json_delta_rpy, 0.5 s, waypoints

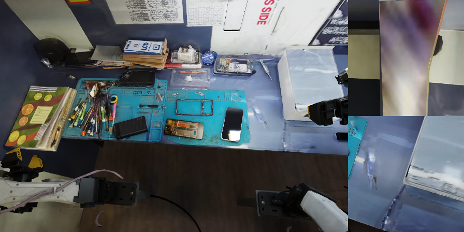R 258 -362 227, 53 17 -83, 29 -96 -1, 93. L 115 675 24, 95 30 -10, 9 2 100, 88. Camera -4 3 739, 39 11 -91, 7 -99 -9

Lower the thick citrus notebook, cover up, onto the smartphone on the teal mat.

{"right": {"position": {"x": -0.1, "y": 0.1, "z": 0.1}, "rotation": {"roll": 0.0, "pitch": -0.1, "yaw": 0.0}, "grip": 1.00}, "left": {"position": {"x": 53.0, "y": -10.9, "z": -3.0}, "rotation": {"roll": -1.2, "pitch": -2.5, "yaw": -9.5}}}
